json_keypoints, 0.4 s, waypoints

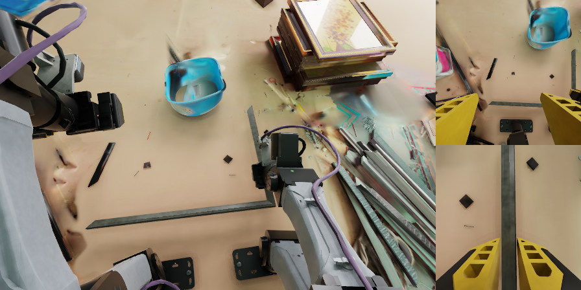R 223 -179 55, 47 -2 -88, -3 -100 0, 20. L 275 201 323, 47 0 -88, 2 -100 1, 93. Camera -18 -7 687, 48 -7 -87, -15 -99 0
{"right": {"points": [166.9, -177.2, 161.3, 224.1, -159.5, 55.4, 222.7, -199.1, 55.5]}, "left": {"points": [218.1, 200.5, 428.4, 276.0, 144.5, 323.0, 273.5, 257.5, 322.2]}}

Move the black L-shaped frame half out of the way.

{"right": {"points": [137.5, -299.9, 162.5, 195.6, -290.5, 57.4, 194.8, -310.5, 57.1]}}
